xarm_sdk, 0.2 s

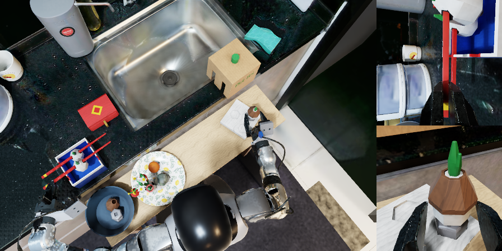R 303 -318 -55, 98 -15 -9, -15 -99 0, 52. L 251 389 109, 90 -20 -38, -41 -14 -90, 6. Camera 4 45 1070, 29 -10 -95, -33 -95 0
right.set_servo_cartesian([302.7, -318.5, -55.0, 178.0, -84.7, -6.5])
right.set_gripper_position(571)
left.set_servo_cartesian([250.8, 388.5, 109.1, -112.9, -12.4, -97.6])
left.set_gripper_position(63)

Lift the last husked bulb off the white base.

right.set_servo_cartesian([302.7, -318.5, -55.0, 177.7, -84.8, -6.2])
right.set_gripper_position(576)
left.set_servo_cartesian([249.8, 387.3, 101.4, -113.0, -12.1, -98.1])
left.set_gripper_position(0)
